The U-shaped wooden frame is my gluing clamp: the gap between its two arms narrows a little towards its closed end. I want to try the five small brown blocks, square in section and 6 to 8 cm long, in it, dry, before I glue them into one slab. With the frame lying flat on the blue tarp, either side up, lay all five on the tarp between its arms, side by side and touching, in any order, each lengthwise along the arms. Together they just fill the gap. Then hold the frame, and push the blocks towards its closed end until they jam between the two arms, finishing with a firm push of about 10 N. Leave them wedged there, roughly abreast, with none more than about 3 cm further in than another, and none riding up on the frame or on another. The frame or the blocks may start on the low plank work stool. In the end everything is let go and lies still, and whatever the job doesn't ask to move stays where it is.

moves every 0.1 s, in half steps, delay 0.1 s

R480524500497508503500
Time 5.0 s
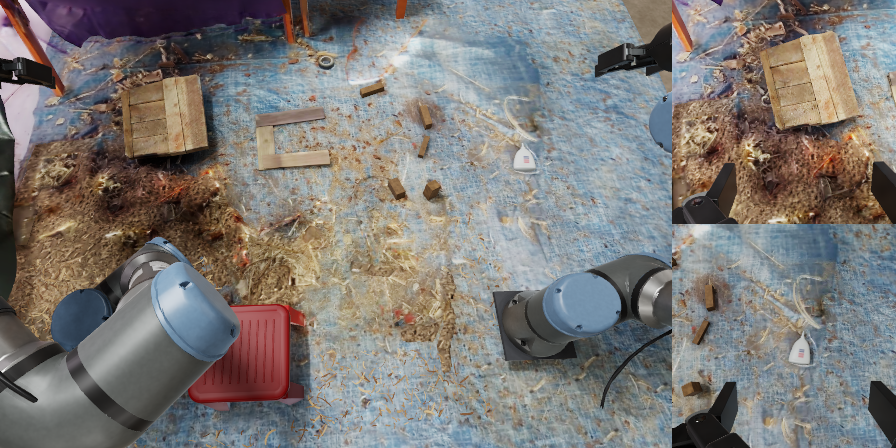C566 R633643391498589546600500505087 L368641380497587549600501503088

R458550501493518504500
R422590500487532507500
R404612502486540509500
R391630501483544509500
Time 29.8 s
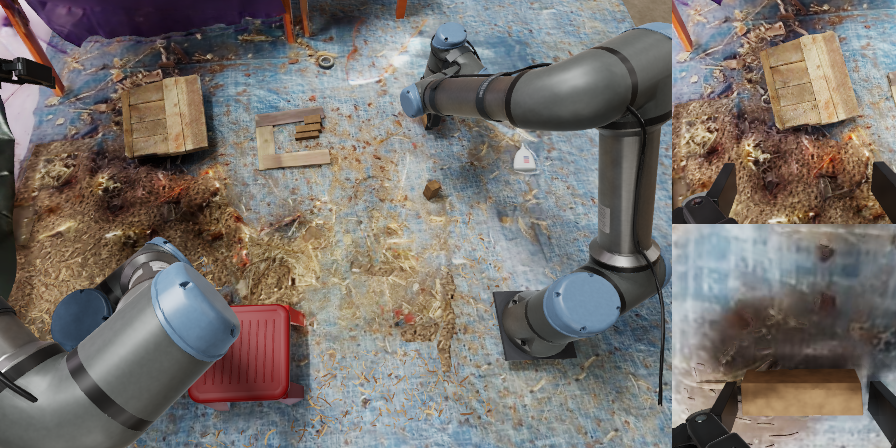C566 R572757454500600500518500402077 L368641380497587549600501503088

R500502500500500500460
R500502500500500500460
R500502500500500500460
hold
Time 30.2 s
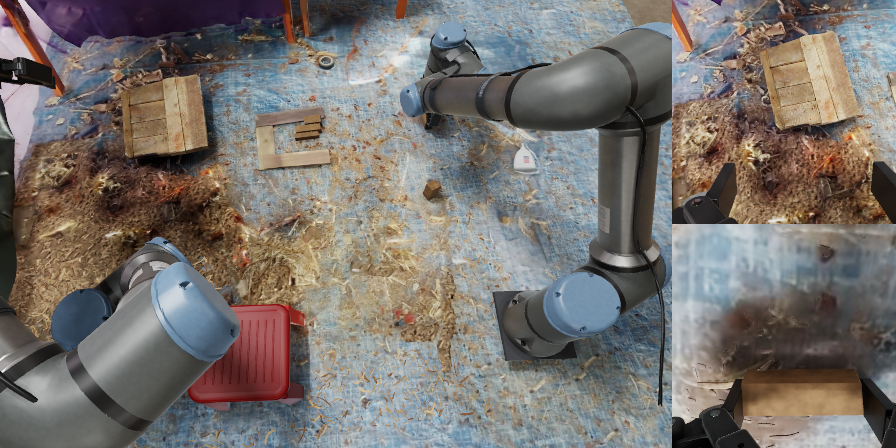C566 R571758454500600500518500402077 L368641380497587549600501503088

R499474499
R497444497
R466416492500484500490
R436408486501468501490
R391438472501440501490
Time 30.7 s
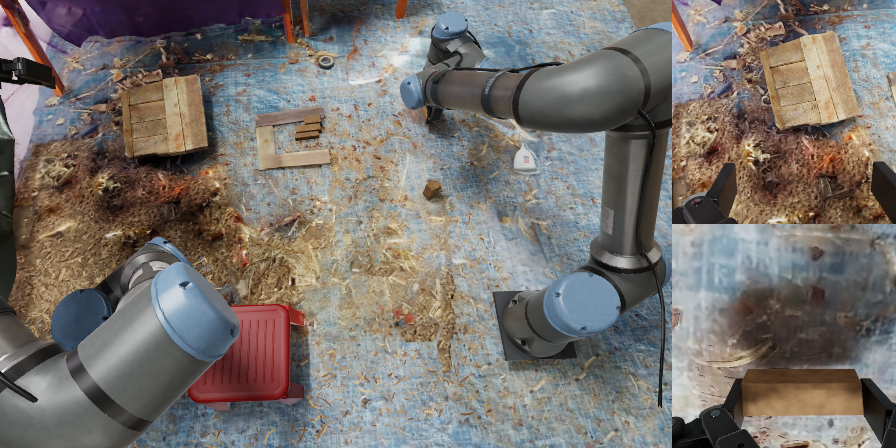C566 R567747452500600499527499404077 L368641380497587549600501503088

R366470466501426501490
R346496460500416500490
R348502459500418500490
R348504459500418500490
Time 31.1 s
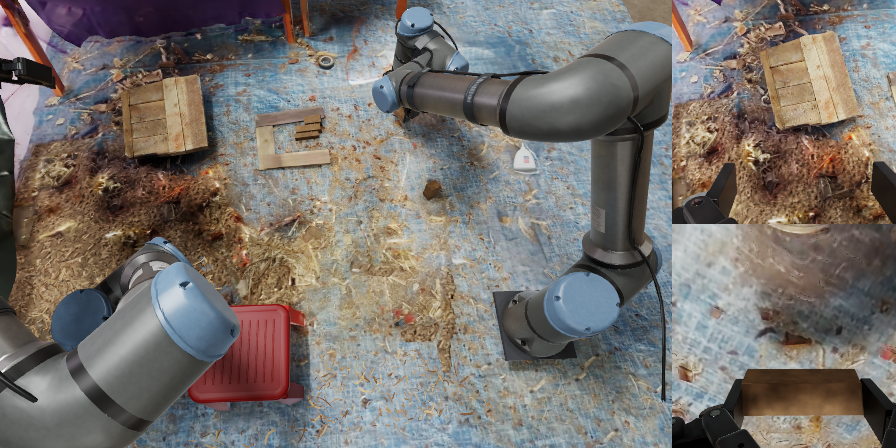C566 R542743446500600499569500427077 L368641380497587549600501503088

R348504459501418501490
R348502459500416500490
R348502459500416500490
R348504459500416500490
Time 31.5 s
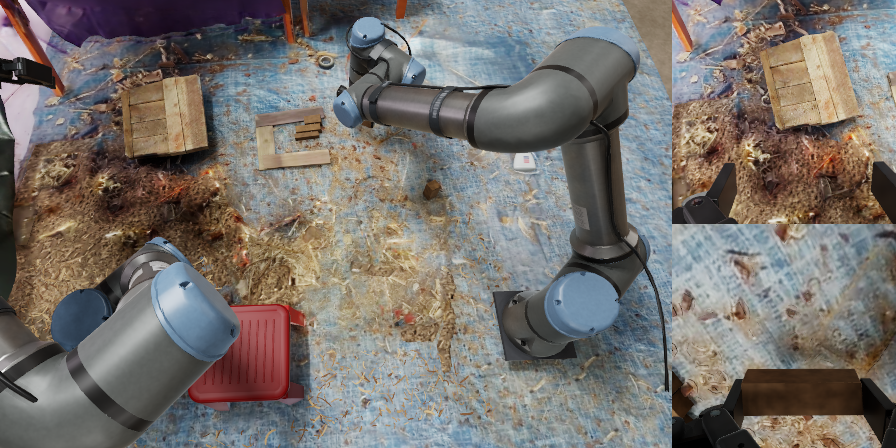C566 R514744438500600500596500472077 L368641380497587549600501503088

R348506459500418500490
R368512464500438500490
R386518468500458500490
R426522479500482500490
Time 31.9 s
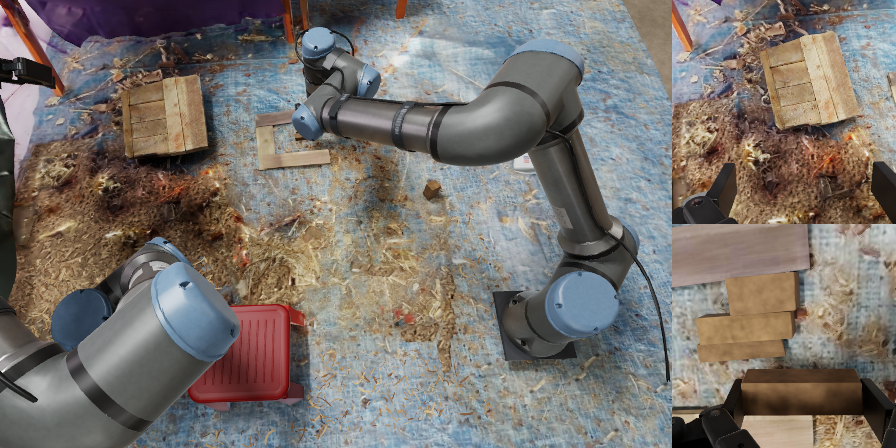C566 R490746432500600500599500513077 L368641380497587549600501503088

R449516487500492500490
R480508495
R490502499
hold
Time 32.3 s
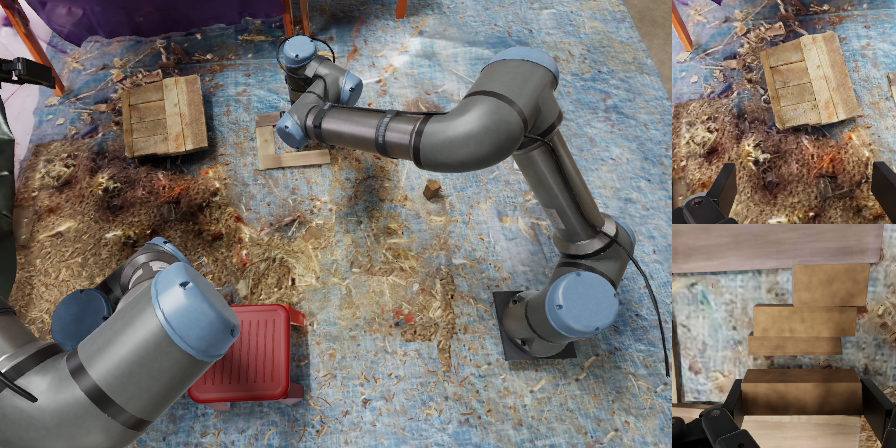C566 R483748430500600500599500516077 L368641380497587549600501503088

hold
R499516499
R497534497500502503490
R497542497
R499538496
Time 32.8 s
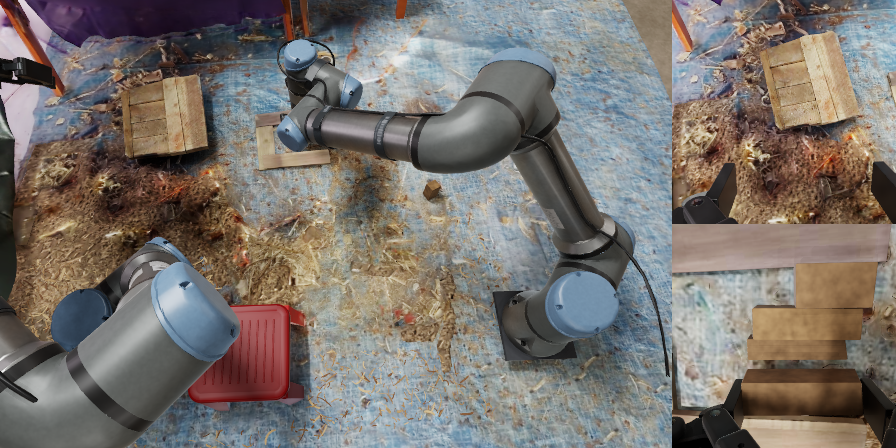C566 R483753430499600500599501516077 L368641380497587549600501503088

R500526500
R500520503
R499510507
R497504509
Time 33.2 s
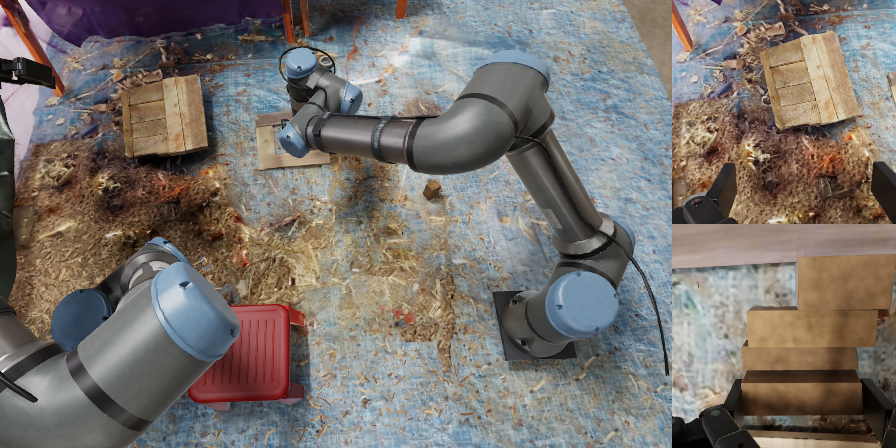C566 R483757430499600500599501515077 L368641380497587549600501503088

R499500507500500500514
R500500503500500500511
R500500503500500500511
R500500500500500500508
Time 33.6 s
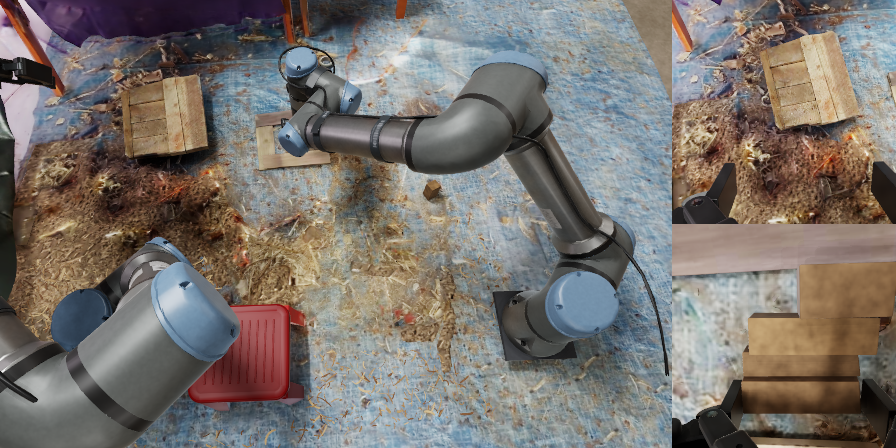C566 R483757431499600500599501515087 L368641380497587549600501503088

hold
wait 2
R500468500 L520524514496498499500
R500438500 L537548528493498499500
R520394488499494499500 L570588551484496499500
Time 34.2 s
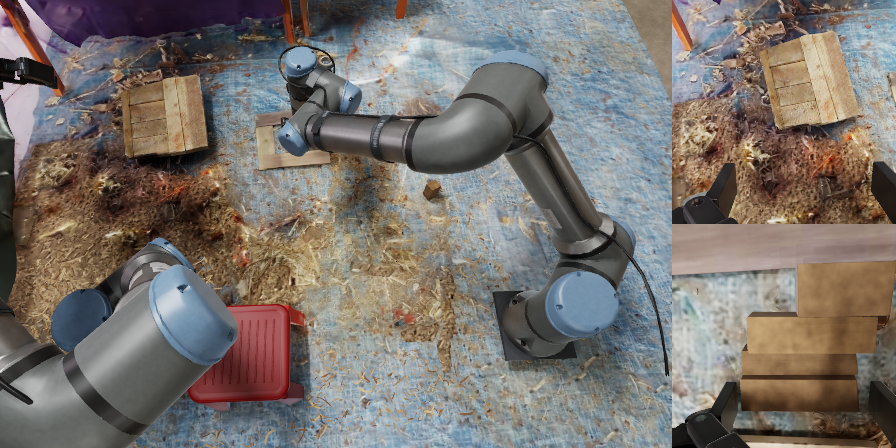C566 R483753431500600499599500515087 L371645382497588547600501504088

R538374478500488497500 L585608562480496498500
R570396459494460486495 L600624572477494498495
R584432453488436475495 L599624570479494496495
R605470437484420468491 L600624572480494498493
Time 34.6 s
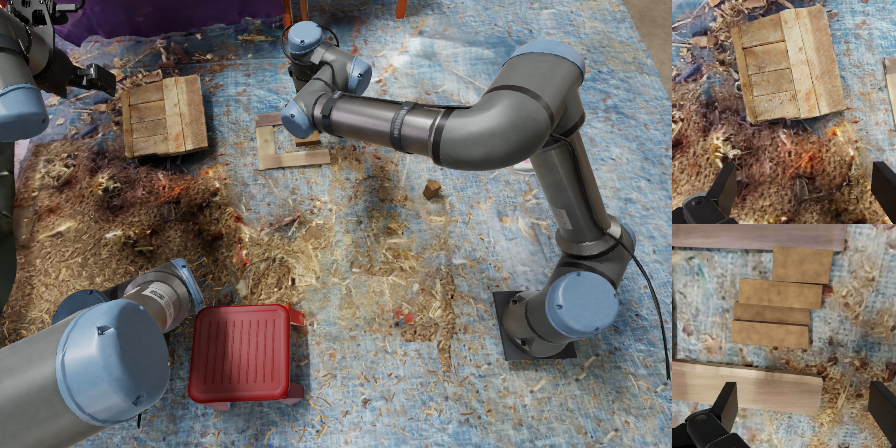C566 R494735425508600496593494536083 L387665394497593536600500507083

R613480431484420468500 L599624570479496496500
R622488426485420469492 L599624570477496498500
R622488428485418469500 L599624570477496498500
R623490427485420469492 L599622573479494499500
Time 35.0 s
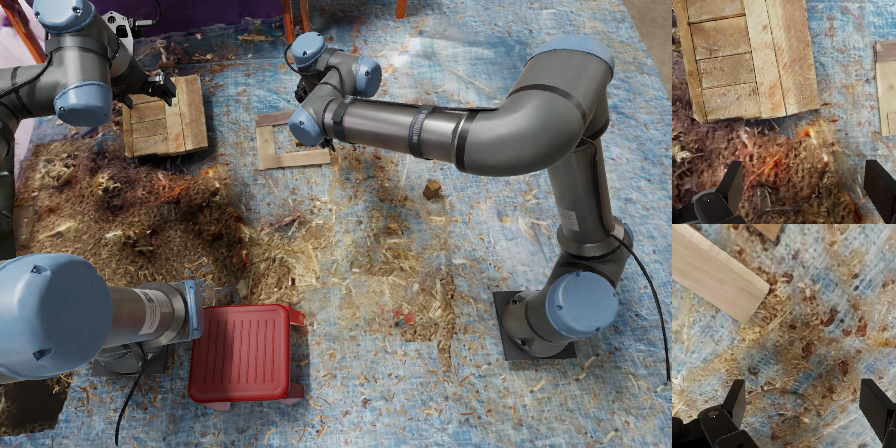C566 R515733412531595496561483578074 L405688407498597522600500510080

R622490428485420469495 L599622573480494498500
R622490428487420468492 L599620573479494496494
R623490430487418468500 L599622573479494496494
R623490430485420469492 L590610565480496498493
